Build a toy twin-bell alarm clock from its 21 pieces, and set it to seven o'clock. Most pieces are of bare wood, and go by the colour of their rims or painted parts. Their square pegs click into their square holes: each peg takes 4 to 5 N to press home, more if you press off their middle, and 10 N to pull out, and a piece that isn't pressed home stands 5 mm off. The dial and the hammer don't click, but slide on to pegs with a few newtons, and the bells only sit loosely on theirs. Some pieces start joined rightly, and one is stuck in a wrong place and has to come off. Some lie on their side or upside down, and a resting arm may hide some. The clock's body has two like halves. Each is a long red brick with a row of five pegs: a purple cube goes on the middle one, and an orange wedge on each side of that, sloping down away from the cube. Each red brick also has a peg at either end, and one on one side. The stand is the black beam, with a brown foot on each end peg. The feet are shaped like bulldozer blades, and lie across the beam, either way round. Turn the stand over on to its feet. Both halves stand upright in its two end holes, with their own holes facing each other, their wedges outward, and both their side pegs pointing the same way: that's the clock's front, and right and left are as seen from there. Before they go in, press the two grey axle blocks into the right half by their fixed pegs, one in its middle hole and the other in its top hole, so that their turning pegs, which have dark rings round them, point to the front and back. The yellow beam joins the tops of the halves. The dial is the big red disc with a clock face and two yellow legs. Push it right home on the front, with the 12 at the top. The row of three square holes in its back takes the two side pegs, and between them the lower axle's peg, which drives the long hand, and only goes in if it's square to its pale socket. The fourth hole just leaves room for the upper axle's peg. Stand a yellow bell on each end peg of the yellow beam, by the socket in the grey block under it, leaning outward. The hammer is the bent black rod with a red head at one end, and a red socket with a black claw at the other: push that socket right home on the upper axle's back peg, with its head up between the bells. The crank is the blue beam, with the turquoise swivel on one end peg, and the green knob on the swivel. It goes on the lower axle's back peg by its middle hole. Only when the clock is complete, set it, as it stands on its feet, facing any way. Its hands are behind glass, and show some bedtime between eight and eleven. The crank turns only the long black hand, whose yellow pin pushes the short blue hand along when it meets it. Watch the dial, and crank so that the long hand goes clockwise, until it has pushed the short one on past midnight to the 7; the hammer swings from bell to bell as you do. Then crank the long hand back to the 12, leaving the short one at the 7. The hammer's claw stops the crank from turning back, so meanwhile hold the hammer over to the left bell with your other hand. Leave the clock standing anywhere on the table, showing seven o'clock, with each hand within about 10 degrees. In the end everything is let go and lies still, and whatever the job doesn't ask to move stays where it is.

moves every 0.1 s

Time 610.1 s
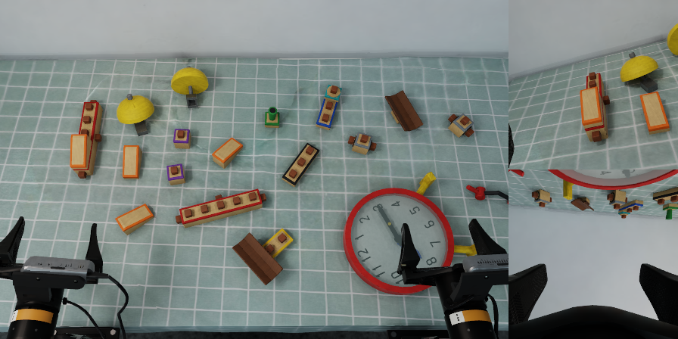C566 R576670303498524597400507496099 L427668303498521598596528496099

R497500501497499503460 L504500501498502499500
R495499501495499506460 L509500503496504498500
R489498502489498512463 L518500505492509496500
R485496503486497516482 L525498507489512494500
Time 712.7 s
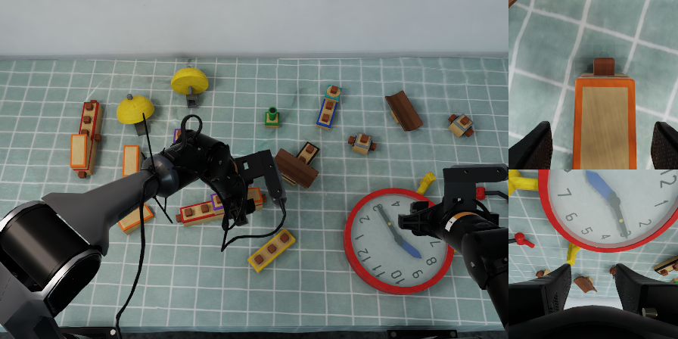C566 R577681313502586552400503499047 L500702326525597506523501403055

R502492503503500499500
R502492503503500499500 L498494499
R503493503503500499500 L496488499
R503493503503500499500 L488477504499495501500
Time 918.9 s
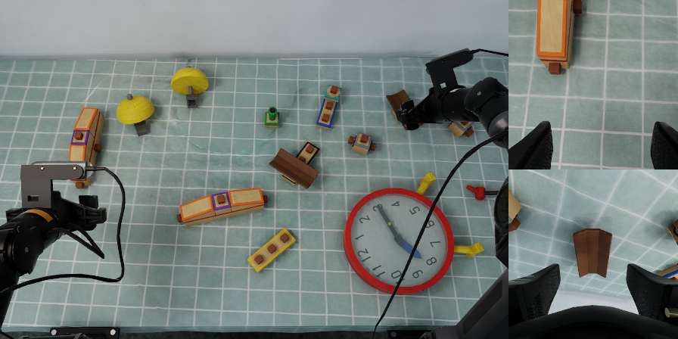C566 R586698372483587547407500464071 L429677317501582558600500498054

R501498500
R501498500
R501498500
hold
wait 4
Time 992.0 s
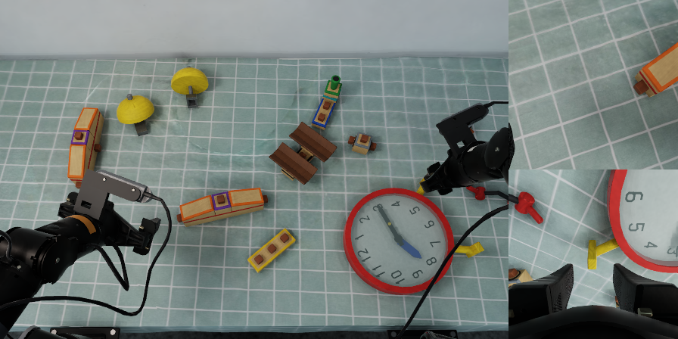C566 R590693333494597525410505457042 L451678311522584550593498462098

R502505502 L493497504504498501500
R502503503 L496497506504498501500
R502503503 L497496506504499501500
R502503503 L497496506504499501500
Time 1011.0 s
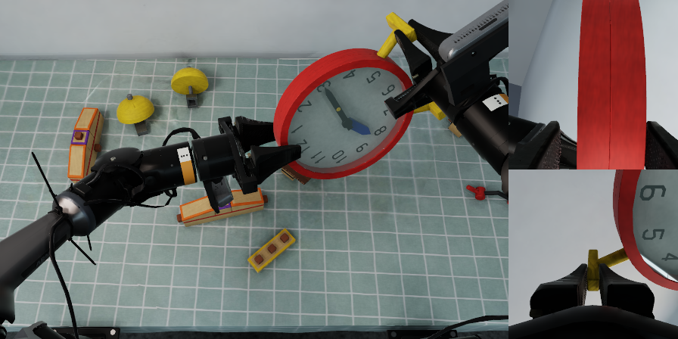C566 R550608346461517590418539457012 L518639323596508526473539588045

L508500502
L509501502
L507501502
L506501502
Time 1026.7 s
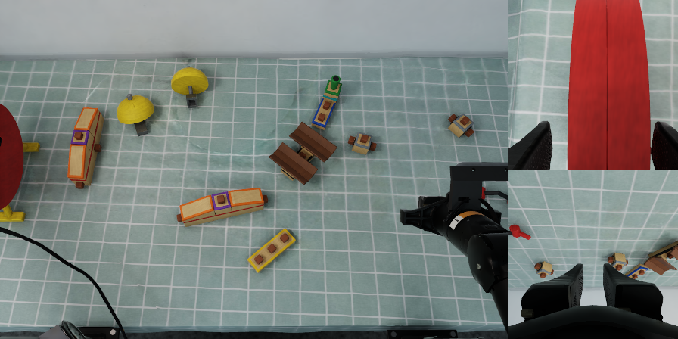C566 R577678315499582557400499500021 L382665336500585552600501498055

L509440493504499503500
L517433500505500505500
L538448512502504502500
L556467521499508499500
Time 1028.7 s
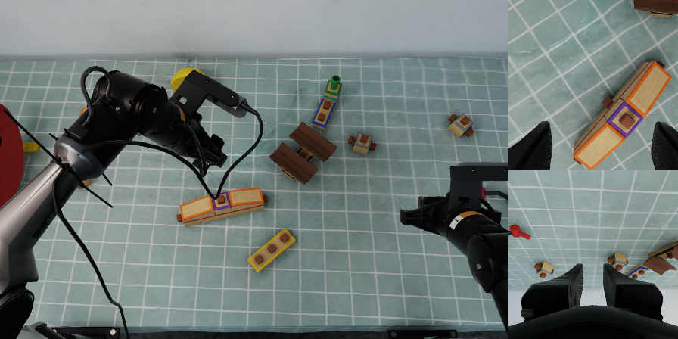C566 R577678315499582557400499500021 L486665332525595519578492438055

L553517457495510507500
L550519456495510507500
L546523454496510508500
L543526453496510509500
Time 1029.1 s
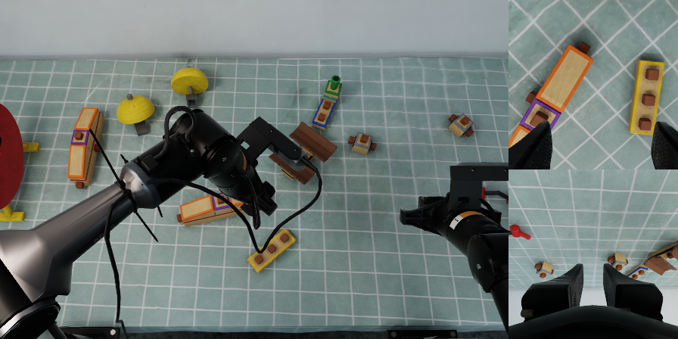C566 R577678315499582557400499500021 L504673315520598509568493427055

L535536457496508512500
L528546461495507513500
L516549476496504513500
L505550488496501512500
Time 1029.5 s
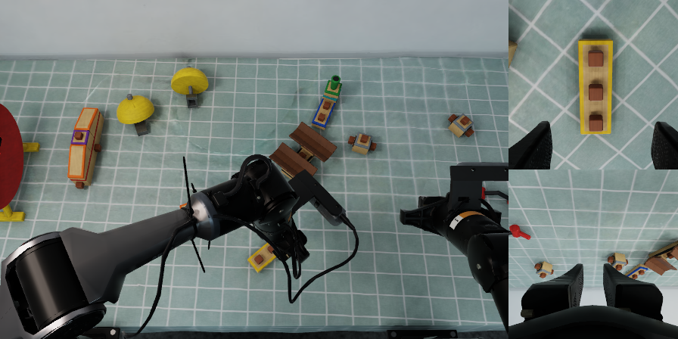C566 R577678315499582557400499500021 L514689302508600501562496421055

L498543497498499509500
L495537501499499507500
L495525502500499504500
L496516502
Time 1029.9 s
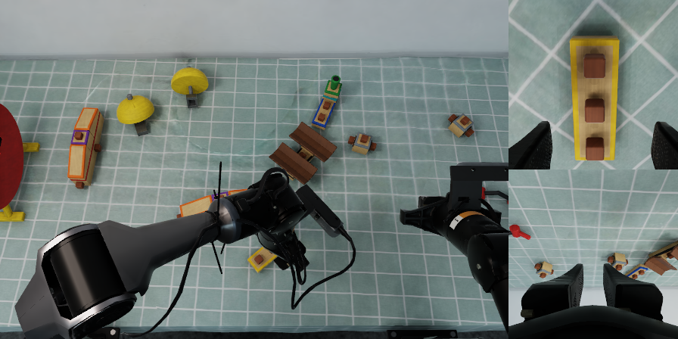C566 R577678315499582557400499500021 L513701302502600499562498422055

L496508502
L496503502
L496500502
L496500501
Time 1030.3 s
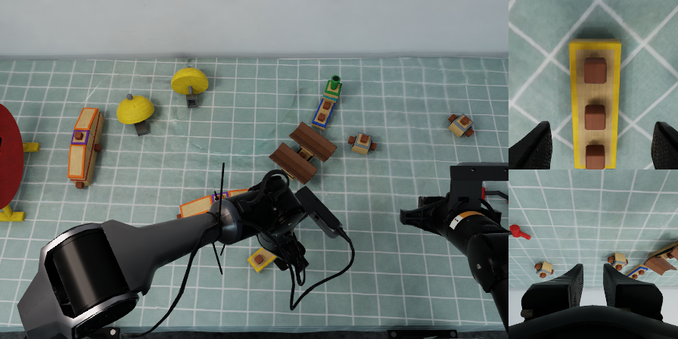C566 R577678315499582557400499500021 L513702302502600499562498422055

L496500501
L496499502
L496499502
L496500501
L496499501
L496499501
L496499501
L496499502
L496499501
L496499501
L496499501
L496499501
L496499501
L497499501
L498499501
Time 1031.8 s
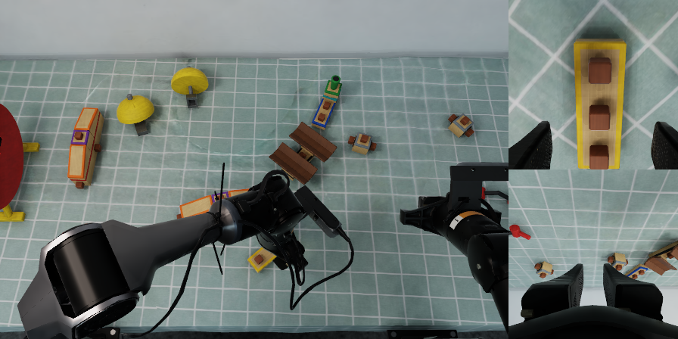C566 R577678315499582557400499500021 L513702302501600500562499422055

hold
hold
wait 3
L501503500
L500506501
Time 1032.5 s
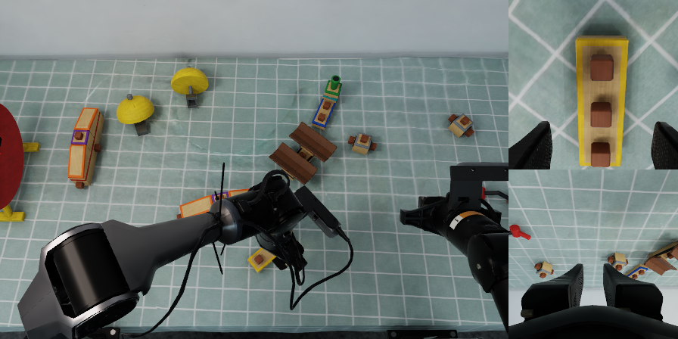C566 R577678315499582557400499500021 L512702302500600500562500422055

L500508501
L499510500
L499512500
L498511500
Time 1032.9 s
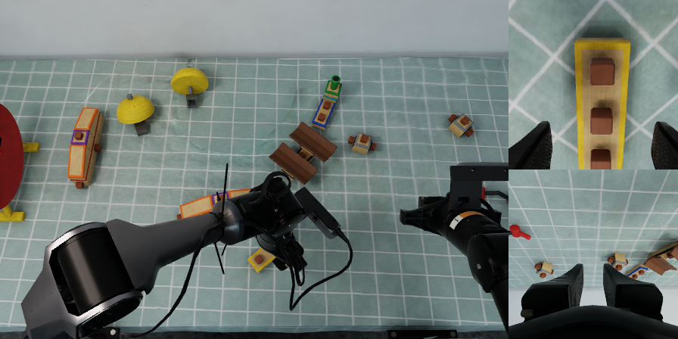C566 R577678315499582557400499500021 L512704302500600500563500422055

L498511500
L499511500
L499512500
L499512500
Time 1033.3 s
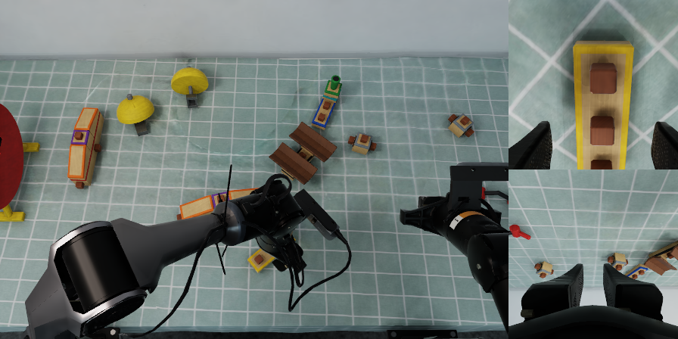C566 R577678315499582557400499500021 L512707302500600500563500422055

L498510500
L498510499
L498511499
L499512500
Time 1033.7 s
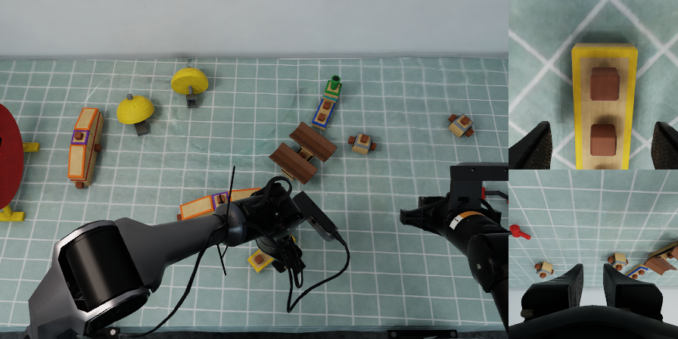C566 R577678315499582557400499500021 L512709302500600500563500422055

L499511500
L499510499
L498507499
L498505499
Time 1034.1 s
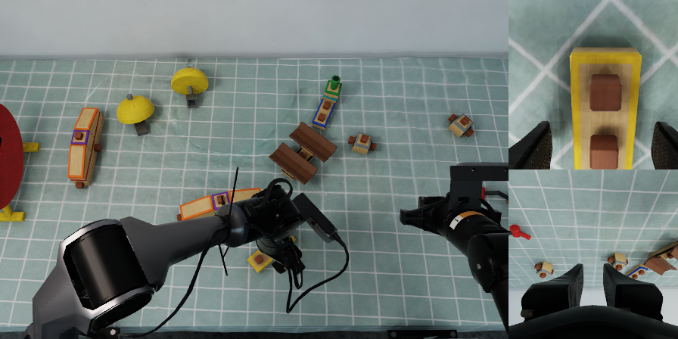C566 R577678315499582557400499500021 L512711302500600500563500422055

L498504499
L499504499
L499504499
L499503500
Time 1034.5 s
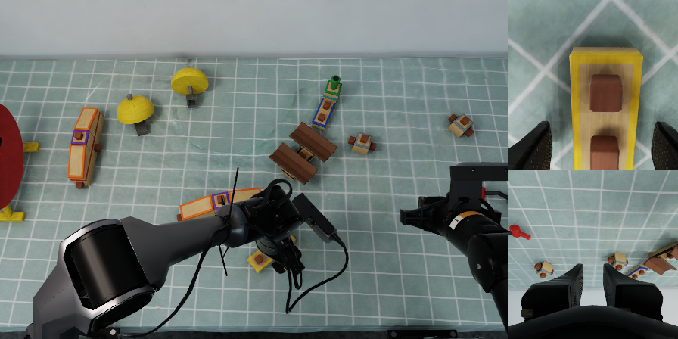C566 R577678315499582557400499500021 L512712302500600500563500422055

L499502500
L499502499
L499502500
L499502500
L499502499
L499502499
L499502500
L499502499
L499502499
L499502500
L499502500
L499502499
L499502500
L499502500
L499502499
L499502500
L499502500
L499502499
L499502500
L499502500
L499502500
L499502499
L499502499
L499502500
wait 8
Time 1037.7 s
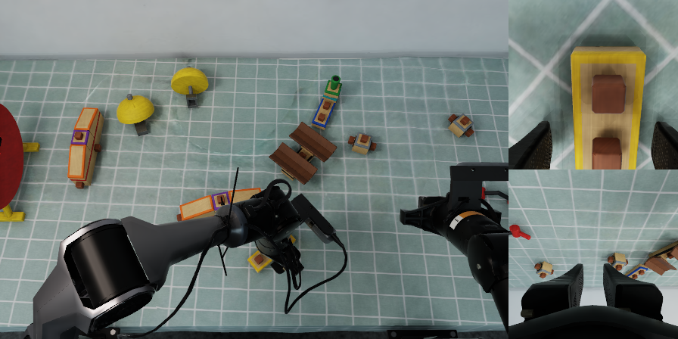C566 R577678315499582557400499500021 L512712303500600500562500422055

L500500500500499500460
L500500499500499500460
L500500499500499500460
L500500499500500500470
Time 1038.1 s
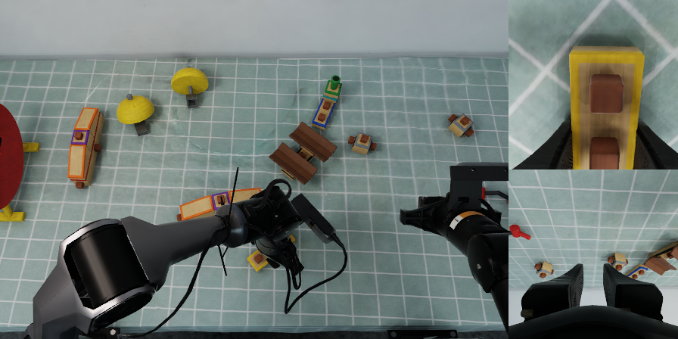C566 R577678315499582557400499500021 L512712303500600500562500422031

L500500499500500500470
L500500499500500500470
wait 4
L500492500
L500485501
L495472507500496499490
L491459515501493498490
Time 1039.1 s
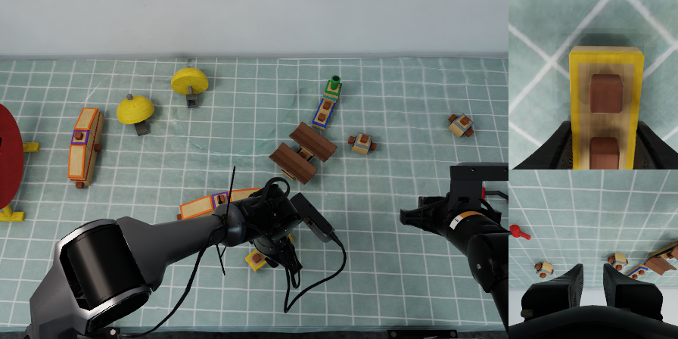C566 R577678315499582557400499500021 L510709303500600500563500423031

L482447528503486495490
L474442536504480494490
L464444540505476494490
L458447541505474494490
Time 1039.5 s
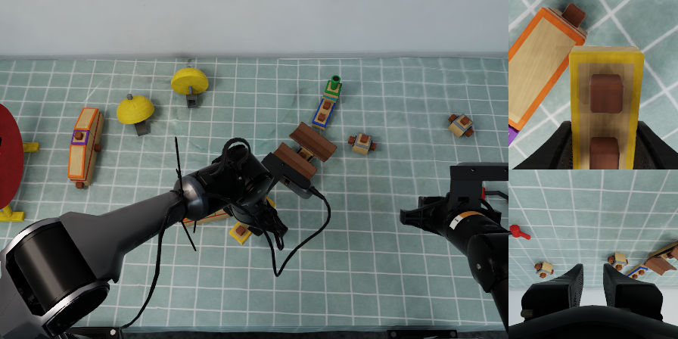C566 R577678315499582557400499500021 L501694315505600504579499438031

L450456539505473494490
L444463537504471495490
L438480533502470497490
L434494528500468499490
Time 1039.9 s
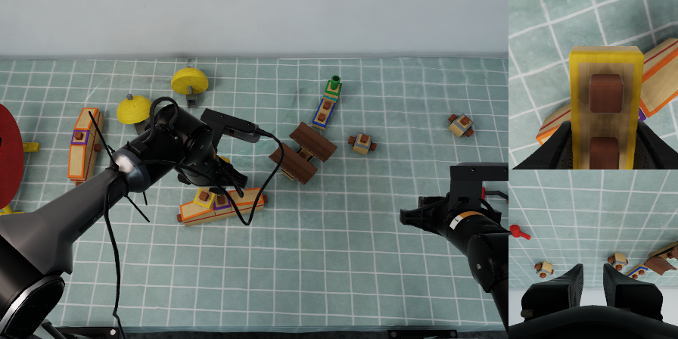C566 R577678315499582557400499500021 L482684328507599510594497467031

L435511522497469500490
L437521518496470500490
L441531513496472500490
L444538509495472500490
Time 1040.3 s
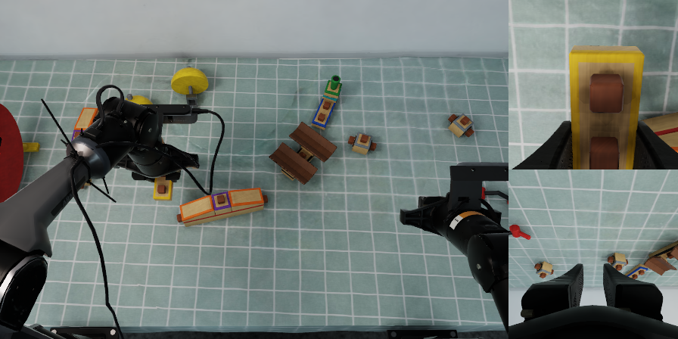C566 R577678315499582557400499500021 L460692333502600506600498500031

L454541504495476500490
L462540501496480500490
L476534500497487500490
L486530500499491500490
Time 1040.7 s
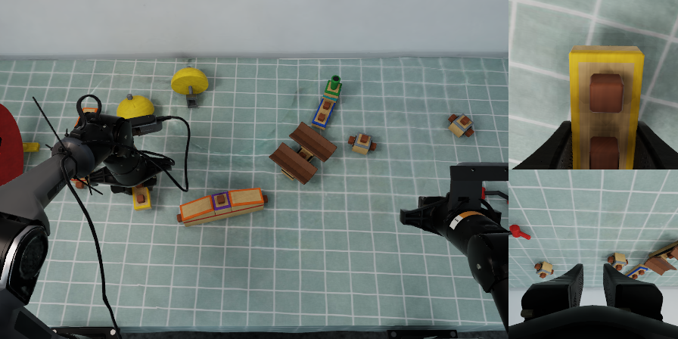C566 R577678315499582557400499500021 L447706333499600501598500520031

L494522501500495499490
L498516502500496499490
L500508503
L501503502
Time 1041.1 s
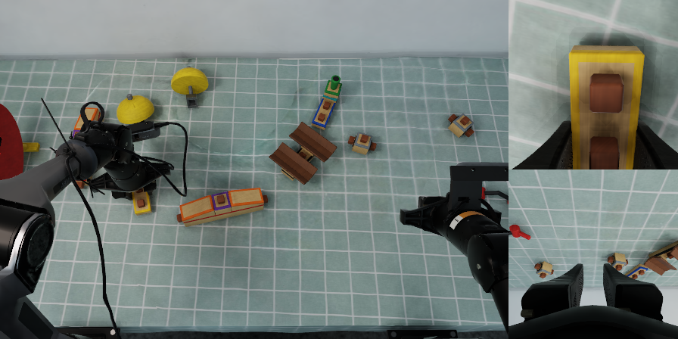C566 R577678315499582557400499500021 L446711333499600501597500523031

hold
hold
hold
R503499507501500498533 L501500501500499499525
R507499513503500495533 L500500501500499499525
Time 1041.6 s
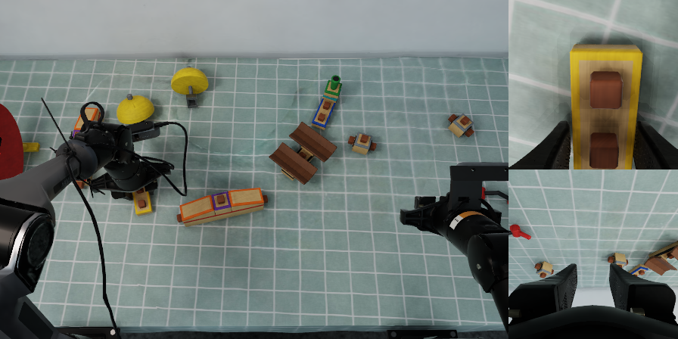C566 R577678315500582558400500500042 L446711333500600501597500524043

R510495527508499491519 L500493501501500500520
R512492539512498488500 L501485501
R501490552516492488500 L502472497504504499500
R489488561519486488500 L504460495508508498500
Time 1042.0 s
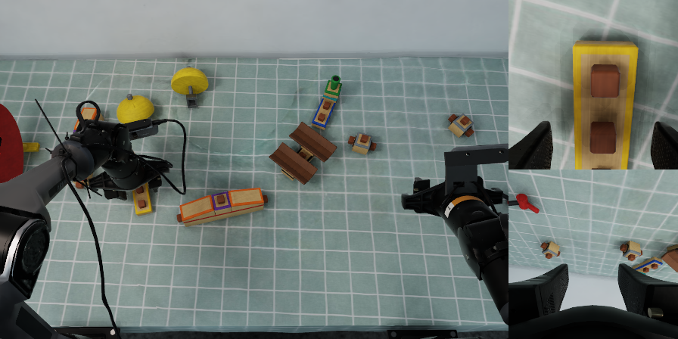C566 R580677326508575566401514496053 L446707333501600504597498523054

R466492560519478493500 L506451489514515498500
R448499555516472497500 L507450481517519498500
R433509538510467502500 L507453475519522498500
R426517524504466505500 L507457474520523498500
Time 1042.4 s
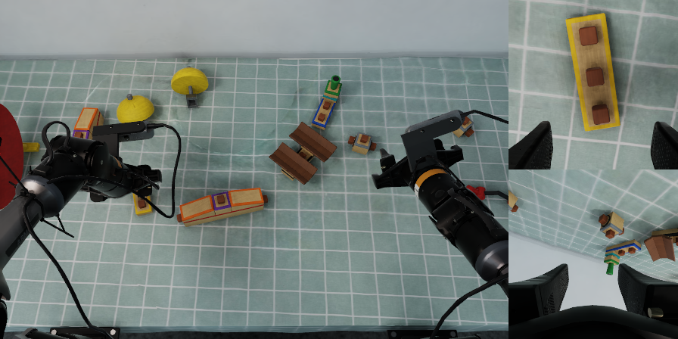C566 R565680342489565575408521468053 L447691326506598521600493504054

R425525507497466508500 L507463475522523499500
R426530494492467509500 L507467475524523500500
R435531485489470509500 L506473477522520500500
R445530481489475508500 L505478480520518501500
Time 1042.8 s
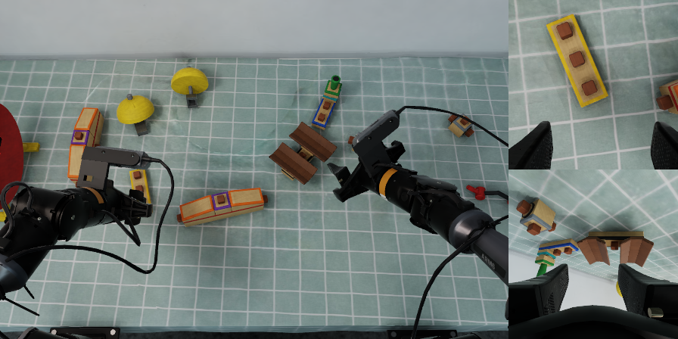C566 R543691340458569560424509436053 L448682317514590541598494479054

R458525484490482506500 L504483485517514501500
R467522488492486505500 L504487488515512501500
R478515495495492503500 L503490493511509501500
R485510500497496502500 L503492495508507500500
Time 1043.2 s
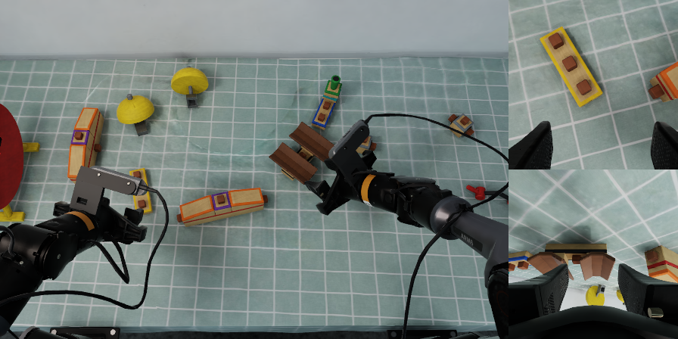C566 R533698335448572546434500425053 L449679313518584551595499468054

R491504503 L503493498505504500500
R495501504 L503494500504503500500
R497500503 L502495501503501500500
R497499503 L502495502
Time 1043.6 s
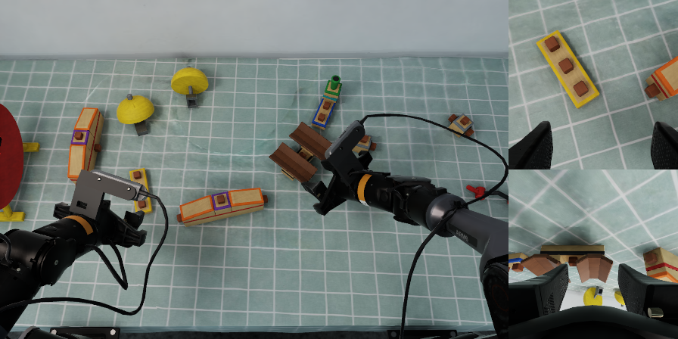C566 R532699336447572546434500425053 L449678312520583552594499465054

R497499503 L501495502
R498499503 L501495502
R498499503 L500495502
R498499503 L500495502
R497499503 L500495502
R497499503 L500495502503502500500
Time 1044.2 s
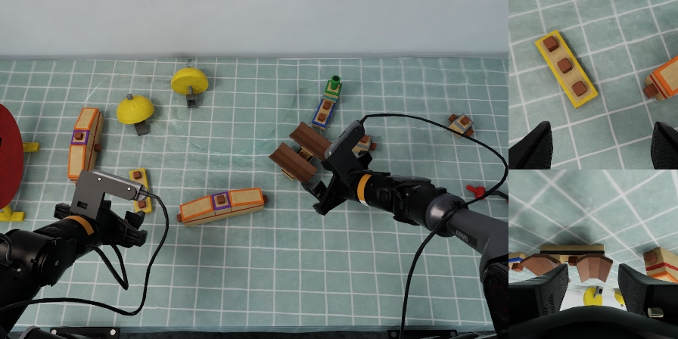C566 R532699336447572546434500425053 L450678312520583552594499466054

R498499503 L500495502503502500500
R498500503 L501496501
R498499503 L501497501
R497499502 L501497501
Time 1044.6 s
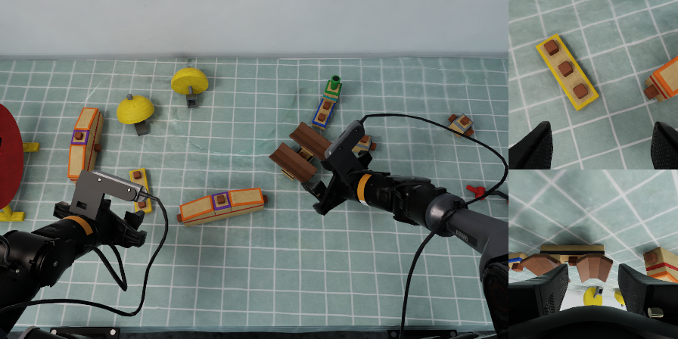C566 R532699336447572546434500425053 L450678312520582553593500464054

R497499503 L501497501
R498499503 L501497501
R498499503 L501497501
R498499502 L501497501
R497499502 L501498501
R498499502
R498499502
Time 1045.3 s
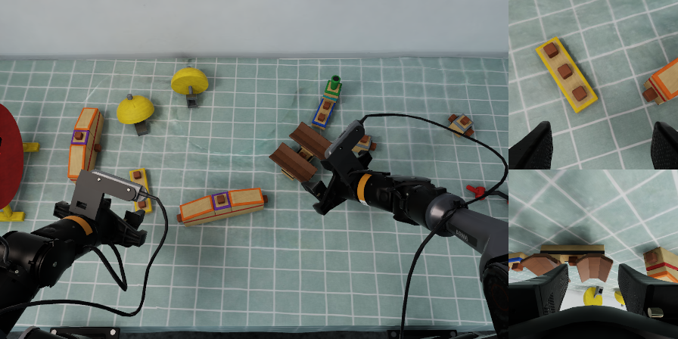C566 R532699336447572546434500425053 L450677313521582554593500464054

R498499503
R497499502
R497499502
R498499502
R498500502
R498499503
R498499502
R498499502
R498499502
R497499502
R497499502
R498499502
R498499503
R498499503
R496501504
R494503505
R493505506
R493505507501500502500
R493504507
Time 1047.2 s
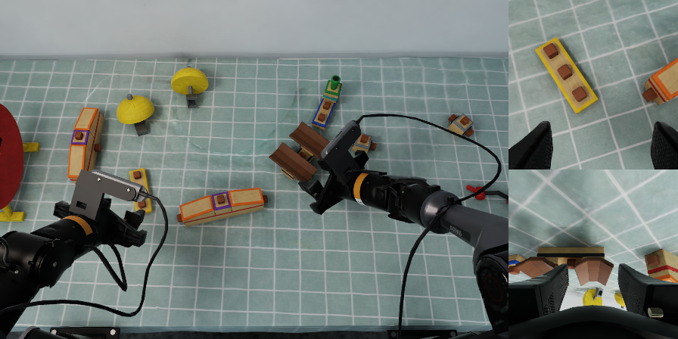C566 R531701337447572546434500425053 L450677313521582554593500464054

R493504507
R492504507
R492504507
R491504507
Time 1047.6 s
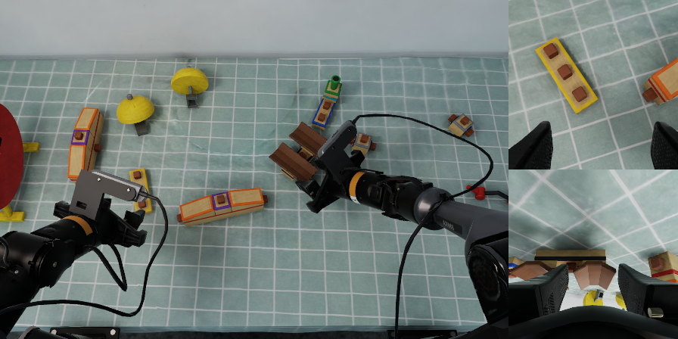C566 R529703338447572546434500425053 L450677313521582554593500464054

R492503507
R492503507
R492503507
R492504507
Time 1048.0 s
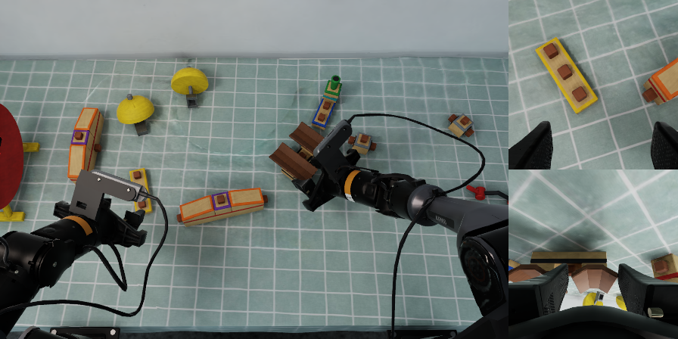C566 R528705339447572546434500425053 L450677313521582554593500464054

R493502506
R494502505
R494501505
R495500505
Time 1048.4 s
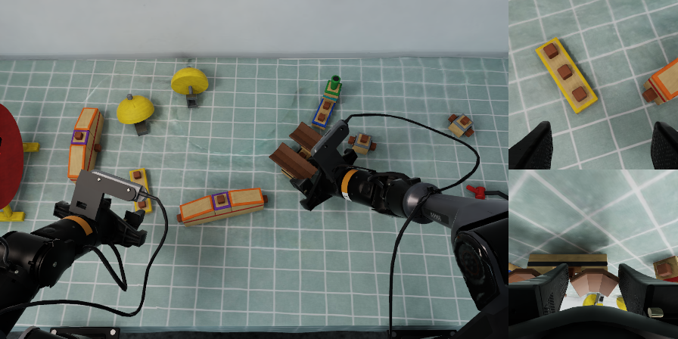C566 R527706340447572546434500425053 L450677313521582554593500464054

R495499504
R496499503
R496499503
R496499503
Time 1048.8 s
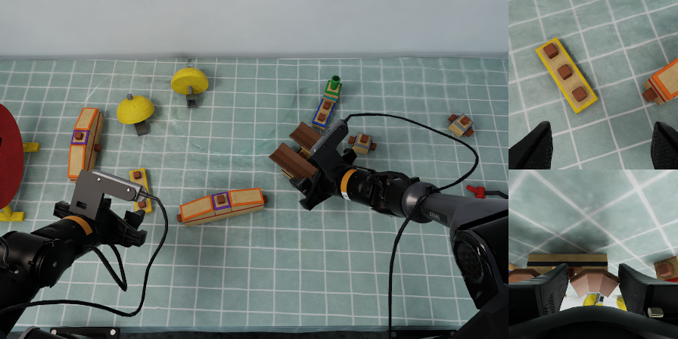C566 R527706340447572546434500425053 L450677313521582554593500464054

R496498503
R496498503
R496498503
R496498503
R496498503
R497499502
R498499501
R498499501
R498499501
R498499501
R498499501
R498500501
R499500501
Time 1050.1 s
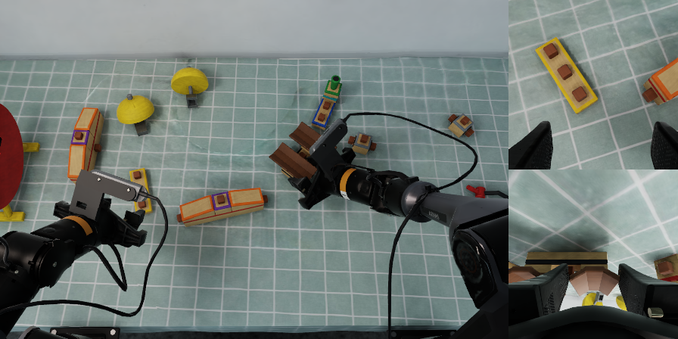C566 R526706341447571546434500425053 L450677313521582554593500464054

hold
hold
hold
hold
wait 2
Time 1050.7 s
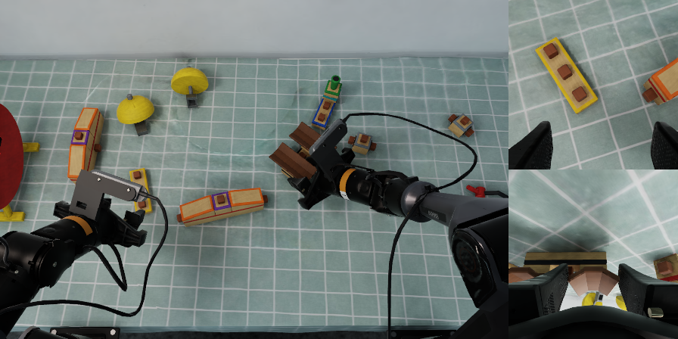C566 R526706341446571546434499425053 L450677313521582554593500464054

hold
R499499501500500500460
R499499501500500500460
R500500500500500500460
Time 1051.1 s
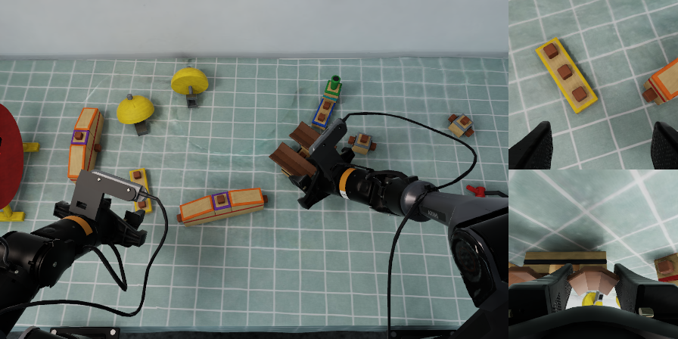C566 R526706341446571546434499425043 L450677313521582554593500464054

R500500500500500500460
R500500500500500500460
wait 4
R500495500 L499499507502496499492
R500490500 L499498514504493498492
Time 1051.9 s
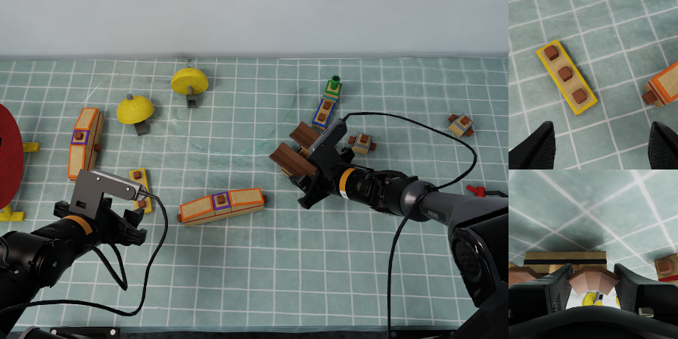C566 R526706341446571546435499424043 L450677314521581555594499466049

R503478504500504501490 L501496527508488493495
R506466508501508501490 L504495536512486491500
R516456518501520504490 L516492545515486483500
R526452525501531507490 L527488550518486476500
